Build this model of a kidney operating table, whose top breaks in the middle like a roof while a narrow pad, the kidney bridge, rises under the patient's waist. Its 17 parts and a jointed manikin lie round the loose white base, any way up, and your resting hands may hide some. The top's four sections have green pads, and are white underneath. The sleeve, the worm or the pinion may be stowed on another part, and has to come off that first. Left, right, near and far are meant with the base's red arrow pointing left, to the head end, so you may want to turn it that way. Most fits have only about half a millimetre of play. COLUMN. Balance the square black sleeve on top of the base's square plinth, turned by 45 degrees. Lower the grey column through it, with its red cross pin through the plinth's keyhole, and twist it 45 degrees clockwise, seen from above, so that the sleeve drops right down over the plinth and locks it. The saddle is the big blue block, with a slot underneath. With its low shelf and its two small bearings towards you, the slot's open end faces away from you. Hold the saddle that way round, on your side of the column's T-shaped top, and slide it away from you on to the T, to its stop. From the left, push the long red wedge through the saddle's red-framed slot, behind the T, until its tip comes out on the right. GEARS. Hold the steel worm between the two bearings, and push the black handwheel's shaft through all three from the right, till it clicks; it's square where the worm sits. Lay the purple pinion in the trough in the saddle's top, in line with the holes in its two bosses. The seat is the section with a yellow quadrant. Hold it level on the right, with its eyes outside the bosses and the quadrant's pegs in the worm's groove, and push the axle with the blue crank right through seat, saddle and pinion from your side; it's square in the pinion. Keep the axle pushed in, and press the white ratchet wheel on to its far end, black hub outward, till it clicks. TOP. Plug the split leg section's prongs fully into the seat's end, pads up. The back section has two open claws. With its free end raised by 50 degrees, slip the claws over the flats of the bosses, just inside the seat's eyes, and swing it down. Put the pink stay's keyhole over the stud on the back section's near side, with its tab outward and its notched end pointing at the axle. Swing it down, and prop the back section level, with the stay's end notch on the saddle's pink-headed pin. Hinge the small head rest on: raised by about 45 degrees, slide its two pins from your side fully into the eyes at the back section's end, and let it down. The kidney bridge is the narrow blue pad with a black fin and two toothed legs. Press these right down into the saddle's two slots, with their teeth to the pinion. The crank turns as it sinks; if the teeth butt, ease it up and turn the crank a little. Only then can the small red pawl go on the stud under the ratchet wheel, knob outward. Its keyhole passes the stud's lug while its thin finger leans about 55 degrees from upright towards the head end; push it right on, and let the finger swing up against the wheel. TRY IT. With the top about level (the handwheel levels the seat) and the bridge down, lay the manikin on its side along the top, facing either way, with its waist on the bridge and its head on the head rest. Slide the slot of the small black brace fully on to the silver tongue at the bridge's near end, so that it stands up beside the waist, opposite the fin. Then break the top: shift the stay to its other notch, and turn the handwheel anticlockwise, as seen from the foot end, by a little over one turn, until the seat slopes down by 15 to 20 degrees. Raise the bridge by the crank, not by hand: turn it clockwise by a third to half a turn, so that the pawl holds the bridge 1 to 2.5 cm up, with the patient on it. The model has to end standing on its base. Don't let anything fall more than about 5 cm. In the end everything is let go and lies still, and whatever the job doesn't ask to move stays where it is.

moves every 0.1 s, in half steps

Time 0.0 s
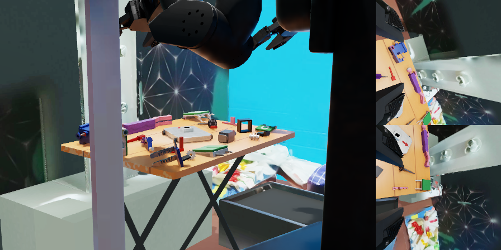C512 R551522627441561553568501574082e645507552 L460517560458557571587503549083e514508452

R498510496507486495470
R496520489512474489470
R497534482512468482473
R495534481513466484483e584426568
R497532482513466484495e573422569
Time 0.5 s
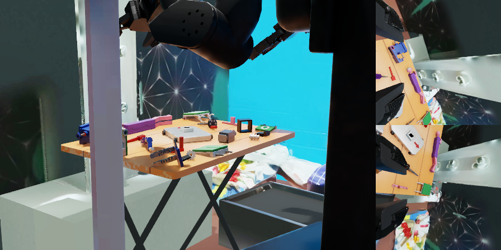C512 R549525626436560547551487585054e660496562 L460517560458557571587503549083e514508452

R501536483512468482500
R498530483514470483500
R497530482514470483500
R497530482514468483500
R497530485514468483500
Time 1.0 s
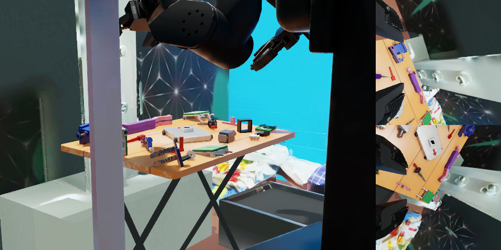C512 R548532623433565537519468593053e668479579 L460517560458557571587503549083e514508452

R500530484514470483500
R498528486514470483500
R498526486514470483500e489448565
R497526487515470481500e483454563
R498524490515470481500
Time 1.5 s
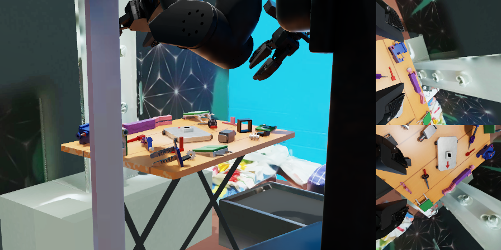C512 R547538620435571528488454588053e667467594 L460517560458557571587503549083e514508452

R497524487515470481500
R497524487515470481500
R498526486513472480500
R499526489516472480500
R498524486516472480500
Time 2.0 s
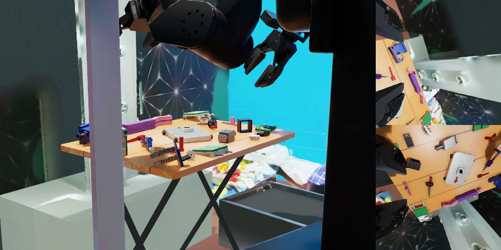C512 R547543618441577523458446573053e662467601 L460517560458557571587503549083e514508452

R498526483513472480500
R498524486513474480500
R499524489515474478500
R498524486515474478500
R498526486516474480500
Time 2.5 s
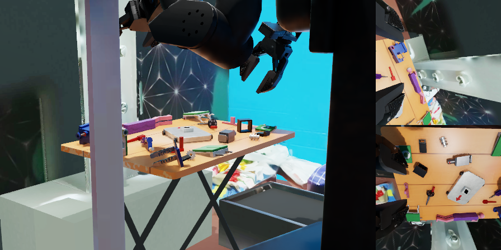C512 R546548616451584522433447551053e656472603 L460517560458557571587503549083e514508452

R497526487516474480500
R500526487515474478500
R499524489516474477500
R498524490516474477500
R498524490518476478500
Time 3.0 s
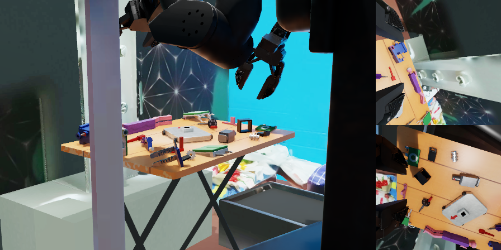C512 R545553613461589525415455528053e651477605 L460517560458557571587503549083e514508452

R499524492518476478500
R500524487516476477500
R498522493519476477500
R496522492519476477500
R498524490519476477500
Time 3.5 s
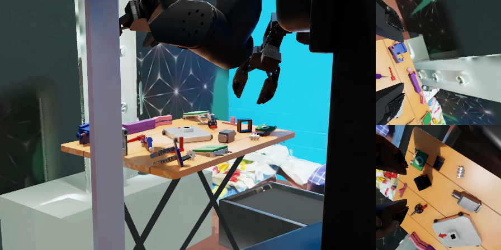C512 R545559611474590534404473499053e642483606 L460517560458557571587503549083e514508452

R499522492519478477500
R501516493511488486500
R499512494510488488500
R501514496513486484500
R498514496513486484500
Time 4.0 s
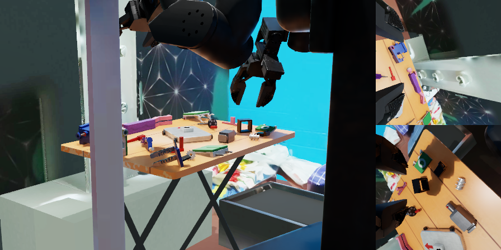C512 R544562610482589542402488484053e636487607 L460517560458557571587503549083e514508452

R500514497511486486500
R498514496511486486500
R499514494513486484500
R499510494509490489500
R501506498504496495500
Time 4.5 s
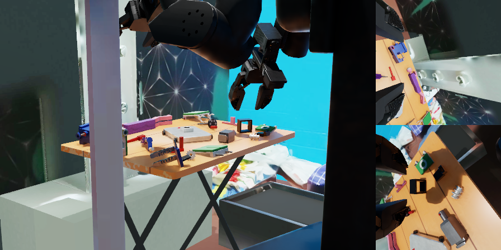C512 R544565609486586549404500473053e631489607 L460517560458557571587503549083e514508452

hold
hold
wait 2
R499518504
R497534510
R501528508
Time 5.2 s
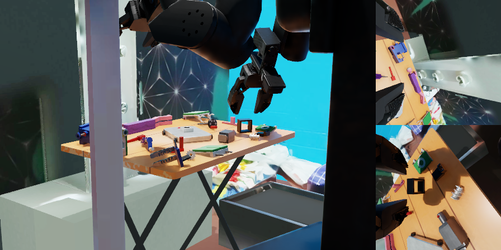C512 R543568610486586549404500473053e630490606 L460517560458557571587503549083e514508452

R502524507
R499526507
R501524506
R502518504
R499516504
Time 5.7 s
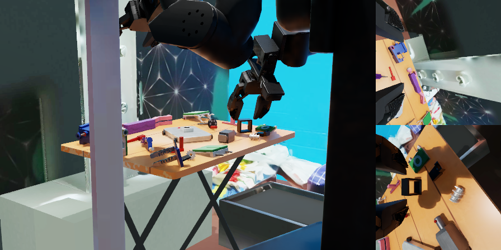C512 R543573612487586549404500473053e629491605 L460517560458557571587503549083e514508452

R499516504
R499510502
R500510500
R500512503
R499514504
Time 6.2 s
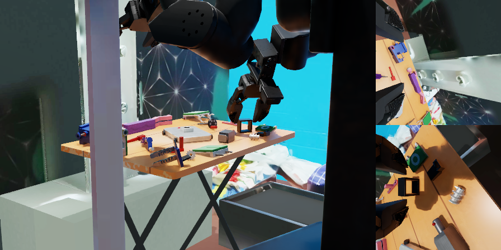C512 R543575613487586549404501473053e629491605 L460517560458557571587503549083e514508452

R499512504
R500506500499500502460
R501502498499502502460
R501500498499502502460
R500500500499500502461
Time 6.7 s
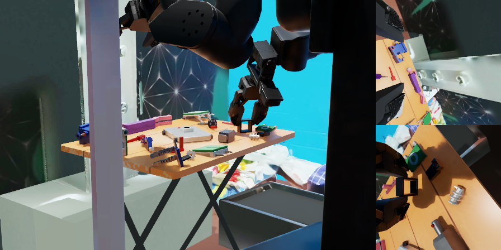C512 R543577614486586549404500473040e629492605 L460517560458557571587503549083e514508451

R500500500500500500461
R500500500500500500461
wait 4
R500474500 L510528503496514499500
R500448500 L519558508494526498500
R496456502 L514554498491518498500
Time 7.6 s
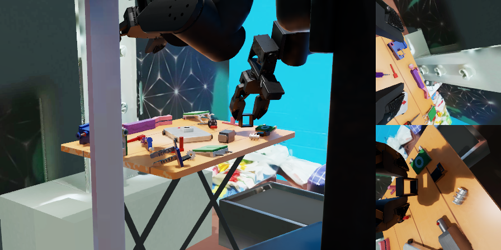C512 R543572614486586549404500473040e631490606 L462523561466558574592503540083e509503444

R499464507494508508490 L520558498491520498500e454458452
R512464510487516513490 L523562506493528497500e439450451
R507468511491512511490 L515556497491520498500
R510474510490514512490 L516552500491520498500
R516472515485522519490 L523562506493528497500
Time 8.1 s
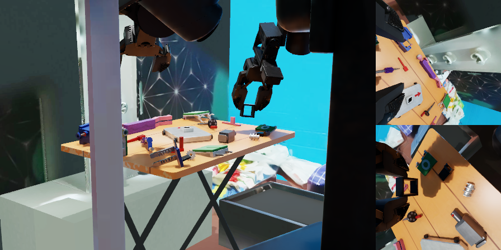C512 R546564616483589542402488485040e637485607 L466536563482562576598503520083e498495436

R513478516490516512490 L514550501493520499500
R511476512489516514490 L514550501493520499500
R516474513482520519490 L523562506493528497500
R515476517490516512490 L512548502493518499500
R510474516490516512490 L513548503493520499500
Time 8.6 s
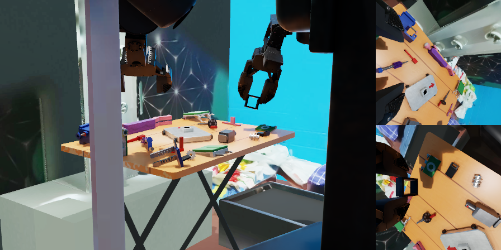C512 R550559620478591535403476502040e645478608 L471548563498567574600502501083e488490437

R514472514483522517490 L521558509494528498500
R513476518492516514490 L510548503496520499500
R512476514490516515490 L515546504496520499500
R516474513482522519490 L521560506493526499500
R512476517490516512490 L513546503493518499500
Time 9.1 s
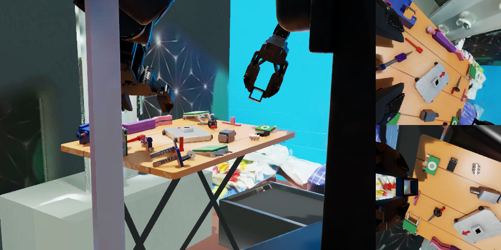C512 R553553624471591528409464522040e653470607 L475562564514571570598500481083e481489441

R504474514490516512490 L503516503497508500500
R505472509482522519490
R501464518484526523490
R496466512485526522490
R487474503482526522490
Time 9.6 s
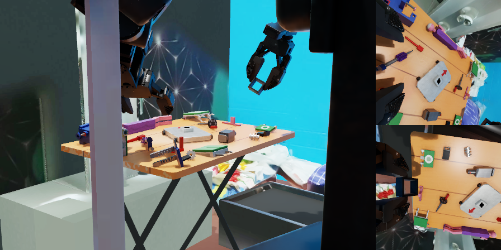C512 R553547625460589521424455546040e658463607 L475563565515571569598500479083e480489442

R482480501482526522490
R475486496482524522490
R470492489481524521490
R469496488481526521490
R467496486482526522490
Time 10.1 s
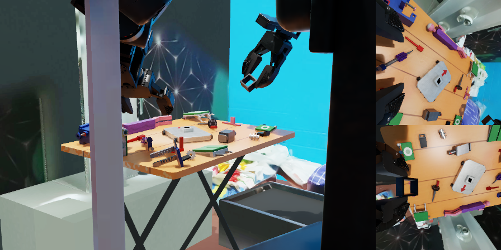C512 R547545623448583517447452570040e658464606 L475563565515571569598500478083e480489442

R469496488482526522490
R469496488481526521490
R469498488481526521490
R467500486482526522490
R464506481480526522490
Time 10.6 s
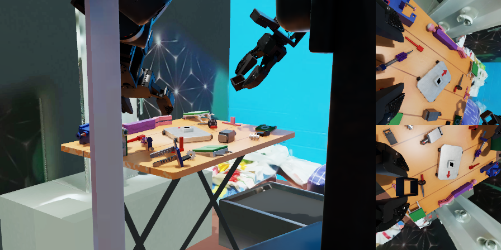C512 R538545619436575517474458587040e657472601 L475563565515571569598500478083e480489442

R461512479480526522490
R458516479481526521490
R457518473481526521490
R453520470480526522490
R451524466478526521490
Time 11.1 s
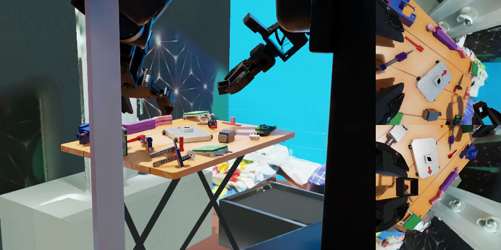C512 R526549613427564522503471596040e653488591 L475563565515571569598500478083e480489442

R449532464481524518490
R448534463485520516490
R450538460487516513490
R450538457486514512490
R449538459486514512490
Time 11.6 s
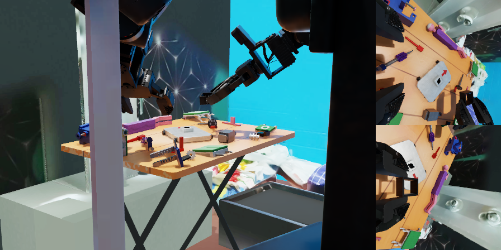C512 R514555605422557526521484597040e645502578 L475563565515571569598500478083e480489442

R450536460488514511490
R467528471491510508490
R473524473492508507490
R474522482493510505490
R474520474492508507490
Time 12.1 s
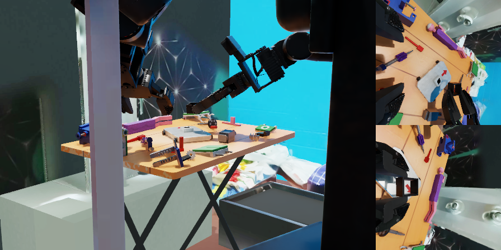C512 R504562598421553530532494594040e637509568 L475563565515571569598500478083e480489442

R479516481493506505490
R484514485495504503490
R484510487
R488510490497502503490
R489506491
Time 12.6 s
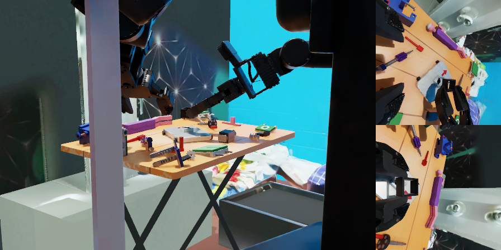C512 R500565595420551531535498593040e634511564 L475563565515571569598500478083e480489442

R491506492499504502490
R490506490497504503490
R489506488
R495506493
R498502496
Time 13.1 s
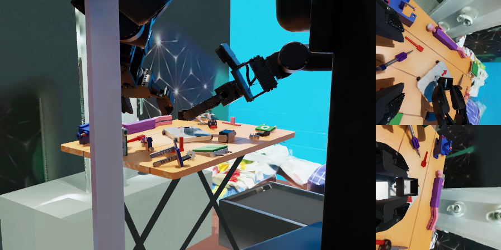C512 R499566594420551532538500593040e632512563 L475563565515571569598500478083e480489442

hold
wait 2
R500506497
R500512497
R500516497
R498514496
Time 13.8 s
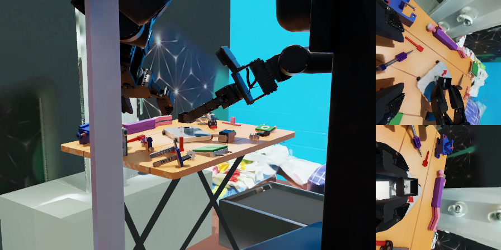C512 R499568594420551532538500593040e632512562 L475563565515571569598500478083e480489442

R497512497
R497512497
R498510499
R500506497
hold
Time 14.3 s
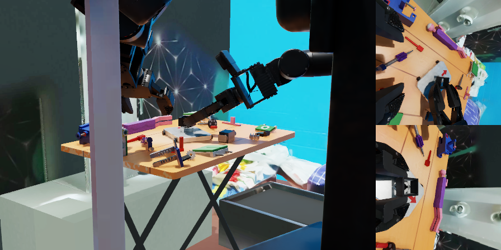C512 R499571594420551532538500593040e631512562 L475563565515571569598500478083e480489442

hold
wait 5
R497504500
R497510500
R500508500
hold
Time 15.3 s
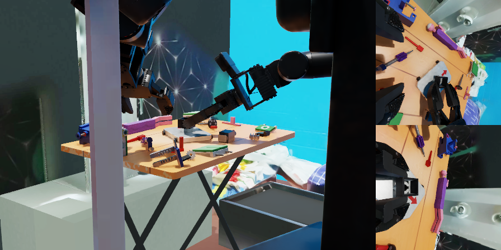C512 R498572593420551532537500593040e631512562 L475563565515571569598500478083e480489442

hold
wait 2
R500500500500500500514
R500500500500500500513
R500500500500500500512
R500500500500500500507
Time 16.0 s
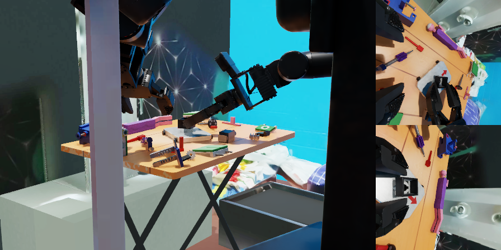C512 R498572593420550532537500593050e631512562 L475563565515571569598500478083e480489442

hold
hold
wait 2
R522488492
R541474484
R547470486500490497493
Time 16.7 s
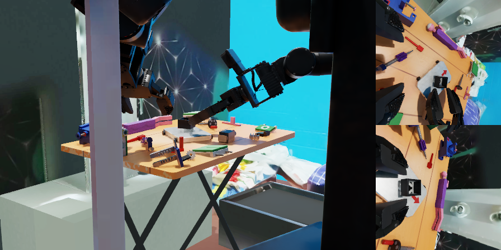C512 R503569591420551530535500594052e636510563 L475563565515571569598500478083e480489442

R538468492501482496493
R530466504502474494494
R524468502502466494500
R524474512504466495500
R522478510502466494500
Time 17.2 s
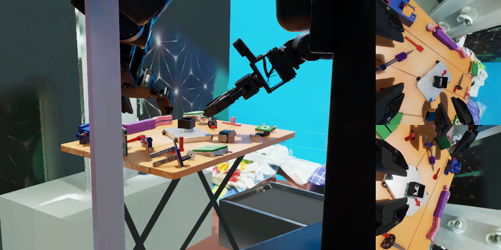C512 R511563589417555508509498600046e645502576 L475563565515571569598500478083e480489442

R524486509502466494500
R522488510504466495500
R524496509503466493500
R525502507503466493500
R524502509502466494500
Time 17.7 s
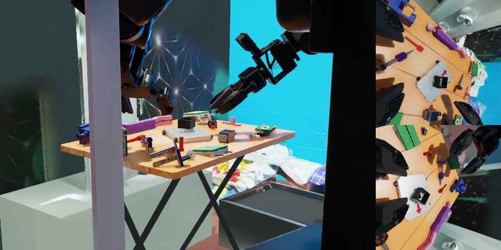C512 R517561589422560483476497597046e647495589 L475563565515571569598500478083e480489442

R527504508503466493500
R527504508503466493500
R525504507502466494500
R524508509502466494500
R525510507503466493500
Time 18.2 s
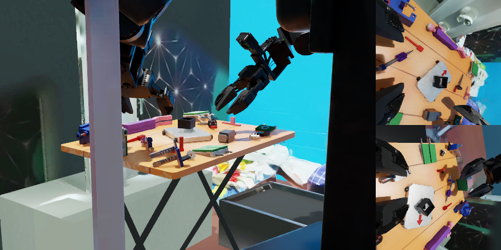C512 R524562590435565460446498584046e644490598 L475563565515571569598500478083e480489442

R527514508503466493500
R527516508502466491500
R524522509501470493500
R517520508501474496500
R515520507501480496500
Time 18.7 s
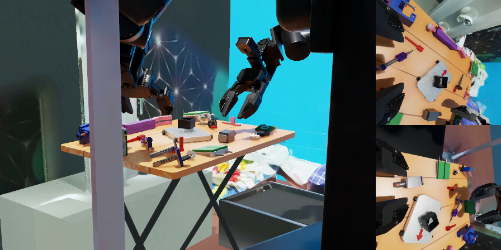C512 R530566590451568446426501567046e638490602 L475563565515571569598500478083e480489442

R511516506503484497500
R507514503503488497500
R506512502500490497500
R506510502500490497500
R507512503501490498500
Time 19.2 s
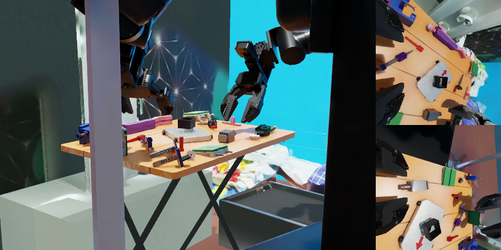C512 R533570591461570441418502557046e634491604 L475563565515571569598500478083e480489442

R507510503501490498500
R506508502500494497500
hold
hold
hold
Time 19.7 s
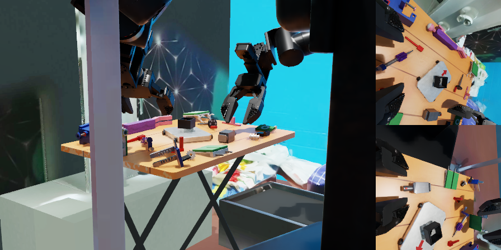C512 R534571591464571439416503554046e632491604 L475563565515571569598500478083e480489442

hold
R490510487502498501500
R482522475503496503500
R486516479
R490516484500498503500
R488518486503498503500
